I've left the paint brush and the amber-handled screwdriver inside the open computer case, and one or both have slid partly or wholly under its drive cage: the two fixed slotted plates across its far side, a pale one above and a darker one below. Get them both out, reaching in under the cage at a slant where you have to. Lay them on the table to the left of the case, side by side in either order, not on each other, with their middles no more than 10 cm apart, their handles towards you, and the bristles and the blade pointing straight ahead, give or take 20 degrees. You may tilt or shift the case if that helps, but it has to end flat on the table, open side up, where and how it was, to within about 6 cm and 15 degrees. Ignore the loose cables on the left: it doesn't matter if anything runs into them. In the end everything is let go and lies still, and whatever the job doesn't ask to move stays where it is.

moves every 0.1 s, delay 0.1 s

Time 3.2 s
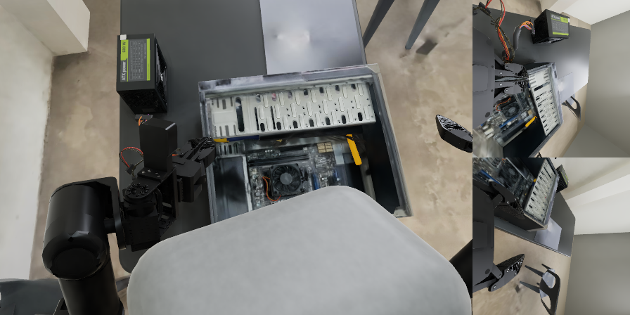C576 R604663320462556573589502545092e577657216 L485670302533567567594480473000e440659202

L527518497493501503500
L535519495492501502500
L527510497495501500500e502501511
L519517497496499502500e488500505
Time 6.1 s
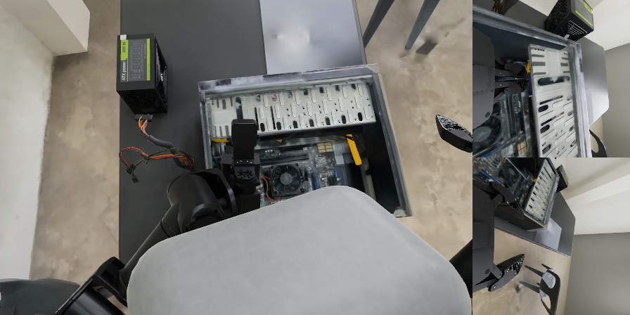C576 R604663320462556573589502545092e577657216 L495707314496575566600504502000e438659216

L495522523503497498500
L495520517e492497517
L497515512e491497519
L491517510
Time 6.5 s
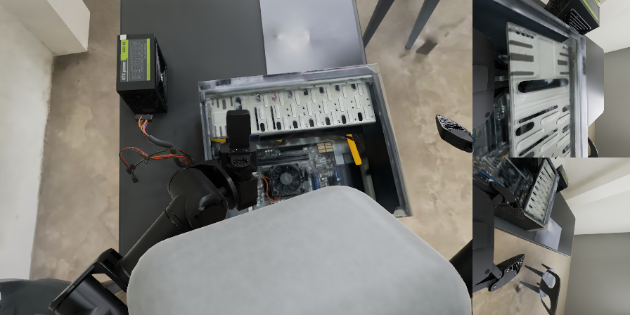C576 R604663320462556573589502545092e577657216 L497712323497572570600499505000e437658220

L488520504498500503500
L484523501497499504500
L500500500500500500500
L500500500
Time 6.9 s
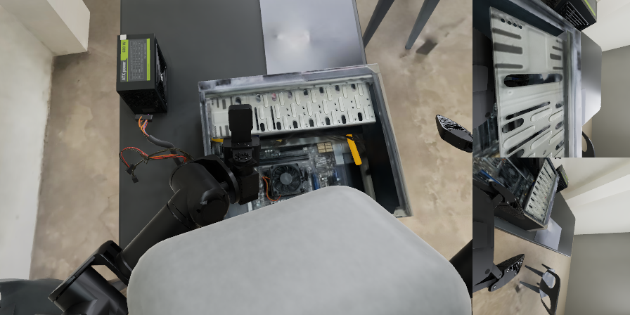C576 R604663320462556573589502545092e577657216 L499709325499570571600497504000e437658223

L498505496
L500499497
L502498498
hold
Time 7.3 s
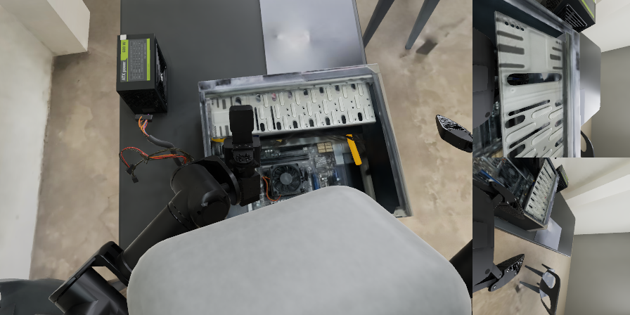C576 R604663320462556573589502545092e577657216 L498710324498571571600498504000e437658222

hold
R494501499500500500482 L500498497
R489503497499500500482 L500496496
R485504496499500500485e503498483 L500496495
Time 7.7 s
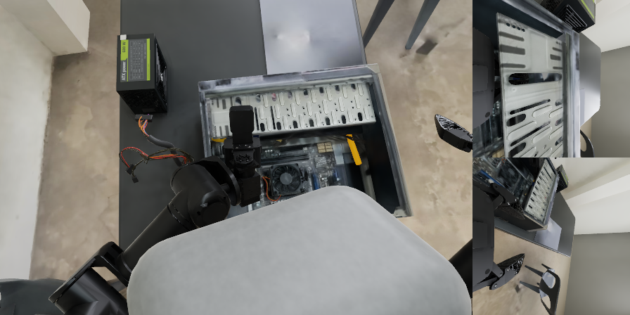C576 R602663319462557573590502544082e576657215 L498709323498571571600498504000e437658222

R485504496499500500493e507497480 L500496495e490498505
R485505494 L500496495e488497506
R485505496 L500494498
R485505496499500499500e504497484 L501494497
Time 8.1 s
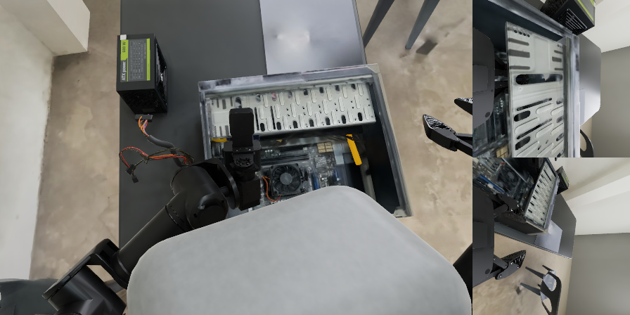C576 R596665318462557573590503544075e577656209 L498708322498571570600498504000e434657223

R485504496e509495482 L500495496
R485504494498499499483 L500495493
R485505495498500500483 L501495491499501500500e492498501
R485504496499500500486 L503494491e492498502
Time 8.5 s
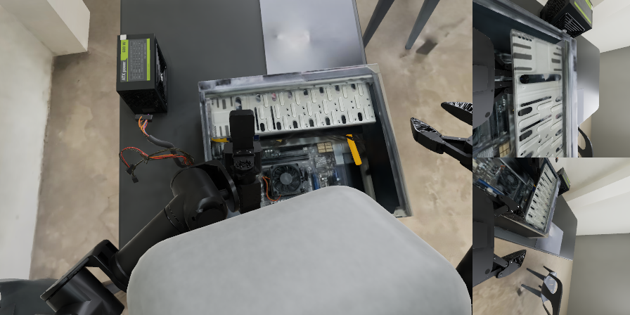C576 R591666317463559572590503544063e578655204 L499706319499572570600498504000e433657222

R484504496499500500494e505496486 L501492493
R485504496e509494485 L502493492
R485504494 L502494491499501499500
R485504495498499500500 L503494491
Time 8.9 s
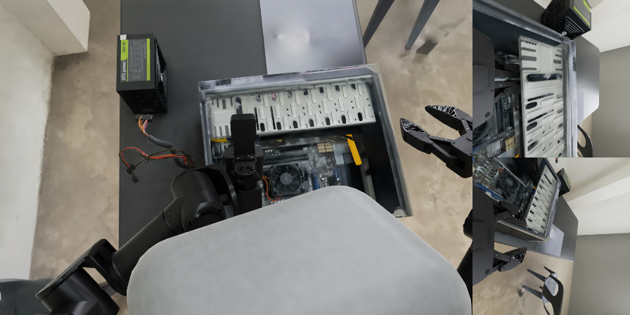C576 R585667315463559572590503543058e578654200 L500703316500572570600498503000e432657222

R485504496 L501493492
R486504496499500499482e505496489 L503496491499502500500
R485505495499501500482e506495487 L506498490498504499500
R485505494499500500486 L507498490497504499500
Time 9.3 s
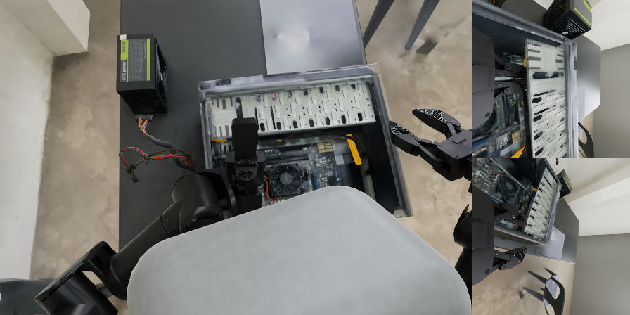C576 R579669314464561571590503543046e578653197 L501702312502573568600497501000e431657221

R485504495499499500494 L506498490497503499500
R485505495 L506497491498503499500
R485505496499500500500 L507497491497503499500
R485505495e506495492 L506497491497504499500
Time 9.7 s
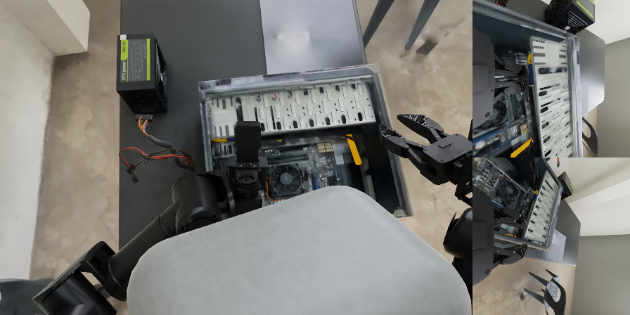C576 R574671312464562570590504543041e578652193 L504701308506576565600496496000e431657221

R485504496499500500500e508495492 L507496492498504498500
R487505494498500499482 L503493494498504499500
R485505495499500499482 L500490494498504499500
R485506495499500500486 L497487497499503498500
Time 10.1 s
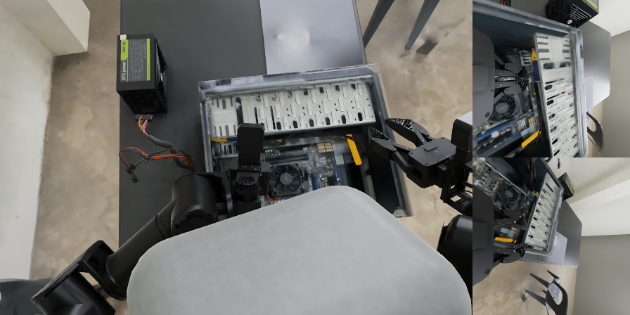C576 R569672311465563570591503542028e578651191 L506699304511578561599493490000e430657221

R484506495498500501495 L497487496499504499500
R486506495e505496494 L497488496499504499500
R485505496e506495493 L498487497499504499500
R487507494 L497488496499504499500
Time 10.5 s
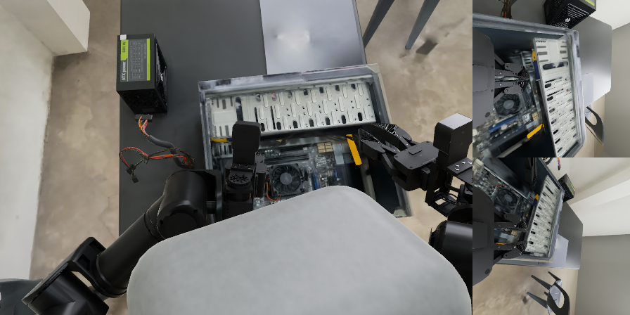C576 R563675309465564569591505541024e577651189 L506695302516580558598491484000e427656222

R485506495499499499500 L498487497499504498500
R486506495498500500484 L495487498500503499500
R485505496499500500484 L493486500501503499500
R486506496499500500488 L493486499500503499500
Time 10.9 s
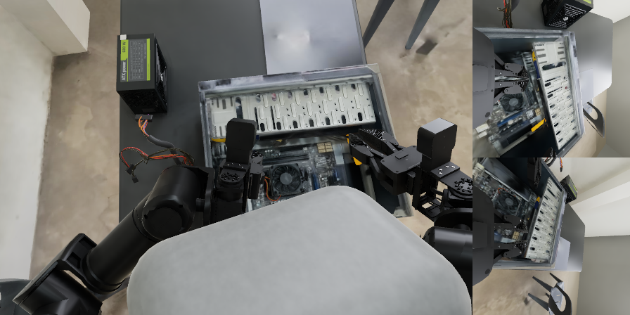C576 R558677308466565568591504541011e577650187 L505690300521580556597489479000e424655223

R485507495e503497495 L492486500500503499500e493498500
R486507495e505496495 L492485501501503499500
R486507495499500500500 L492486500501503498500
R485506495 L492486499501503498500
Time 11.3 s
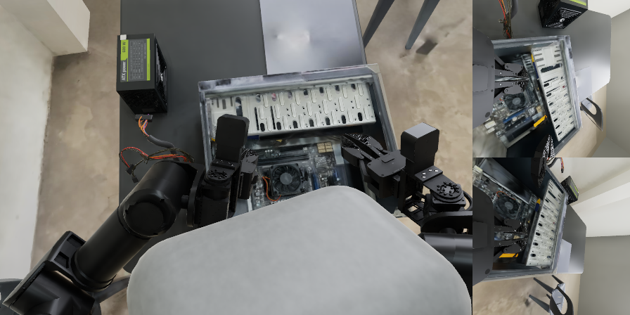C576 R553680306466565568591505541007e577649185 L502685299526579555596487475000e421654224

R486506495499500500500 L492486500500503499500
R486506496499500500493 L491487502500502500514
R485506497499500501493e503499501 L489488505501501501505
R485507497499501501500e505499501 L488489504
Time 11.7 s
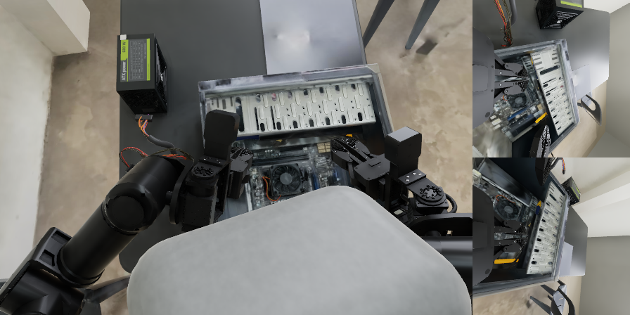C576 R547682305466566567591506541000e576649184 L499680299528580554595486472006e417652226

R487508497 L488489504501501500500e482490509
R486508497498500500500 L488488504501502500500e480487510
R486508497 L487489504
R486507499 L488489503501501501505
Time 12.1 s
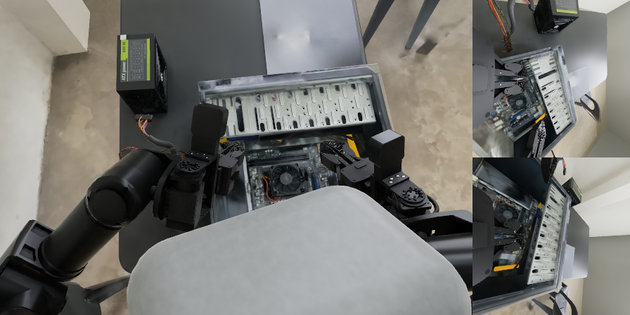C576 R542685304467567566592506539000e576649184 L495676300529579553594486470001e411648229

R485507498 L488489503501501501505
R485507498499500501500e503501503 L488491504501501502509e481485511
R485507498498501501500e504501505 L486493504500500503509e479482512
R487507500 L485495503500500503507
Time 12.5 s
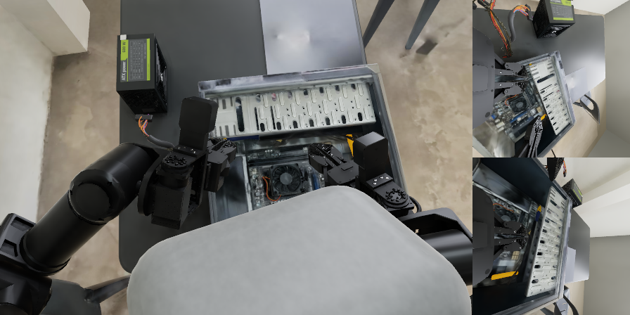C576 R537688304467568566592507538000e575649184 L490673301528580553594488469007e406644231

R485506500 L485495503500500503500
R485506500 L485495502
R485506500499501501500 L485495503500500502500e481481508
R485507500 L485495503500500503500e479478509
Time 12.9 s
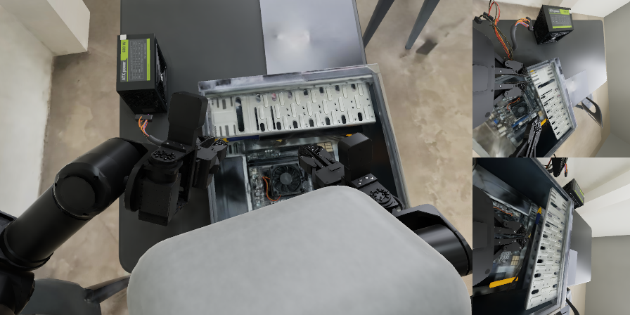C576 R531690304467568566592508538000e574650186 L484671301526581552595490469010e400639234

R486507500e504502507 L485495503500500504500
R486506500499500500500e506503509 L486498501500500503510
R487505501499501500500 L485500501499500503510
R484505501 L484501501499499503507e485481504
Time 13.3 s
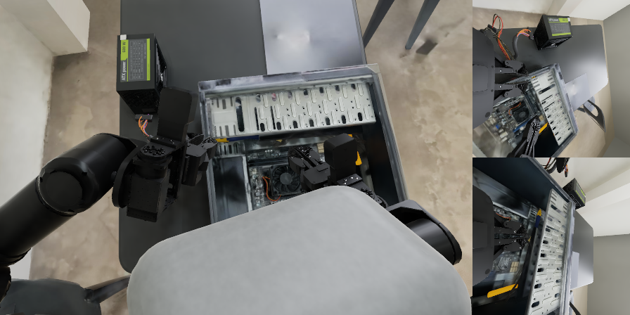C576 R526693304468569565593509536000e574651188 L479670302522583551595494469016e395633235

R484506501498501500500e498504509 L484501503500499503500e484479505
R485505501e500505511 L483501502500500504500
R486504503 L485501501499500504500
R485505501499500501500 L484501501499499504500
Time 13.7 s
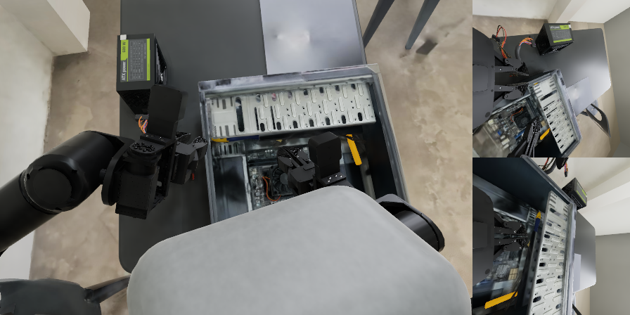C576 R521695304469570564593509535000e572652190 L473671302518584551595498470018e390627236

R485505501 L484502502499499503500e489483503
R485505501499501500500 L484502502499499503509e488481503
R485505501498502500500e497504510 L483502501499499504509
R484504501e499505513 L484502500499499504507
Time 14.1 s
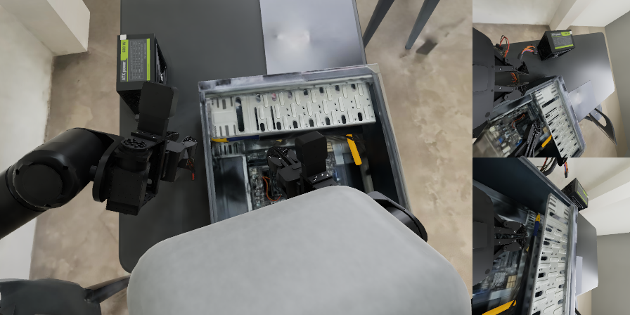C576 R514697304470571563594511533000e568654192 L467671303514586550596502471025e386622236

R486504502499501499500 L484502501499499504500
R485504501498501500500 L484502502499499504500
R483503501498501500500 L484502502499499503500e491484501
R485503502498502500500e497504512 L483502501498499503500e491482501
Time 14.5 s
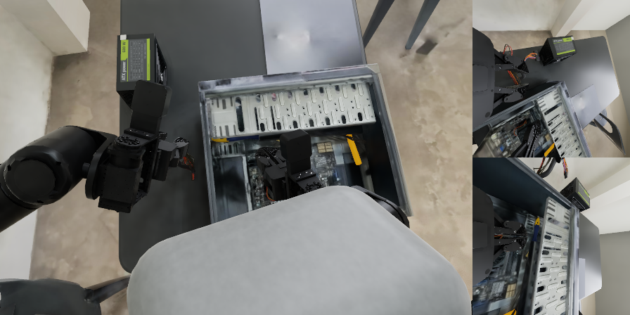C576 R509699305472573562595510531000e566655196 L461672303509587549596505472027e384619236

R484503501e501504513 L483502501499499504500
R493503502 L490501501
R492502500499500500500 L491501501499499502510
R490502500498501499500 L489501501499499503510
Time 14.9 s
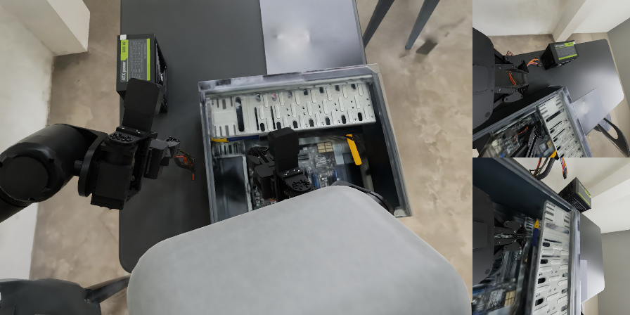C576 R505700305472574561595511529000e565656200 L457673303505588547596509473029e382615236

R488501500e499503511 L488502501499499503508e495488501
R489501501499501500500e505503512 L489502500e494486500
R493502501 L489501501500499502500
R492501501499501500500 L491501501500499503500
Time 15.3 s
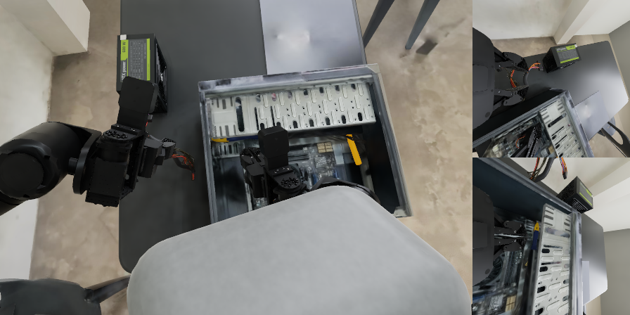C576 R501700305474575560595511528000e564657202 L453673303502588547596511474037e381612236

R492501500 L493501500
R493501500e505502511 L494500500
R494501500499501499500e509502513 L493500501499499501500e497491501
R496501501 L493500501e497491502
